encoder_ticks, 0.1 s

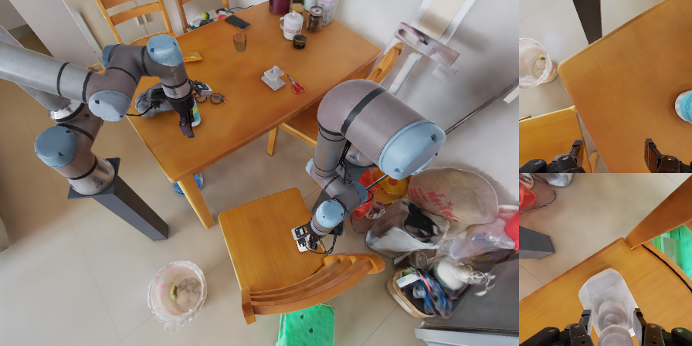R joints 210 -45 144 -188 -92 52, -276 -296 -186, 3 1 -100, -93 36 -3, 47. L joints -10 -99 124 -114 -90 -8, 67 122 156, 0 0 -100, 100 -2 0, 66. Camera -532 -44 855, 49 -6 -87, -12 -99 0
4437,1533,3688,-91,1007,2635,47,1938,918,3458,753,1027,1959,66

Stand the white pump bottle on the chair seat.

4437,1524,3689,-84,1007,2635,58,1940,916,3454,758,1027,1962,66
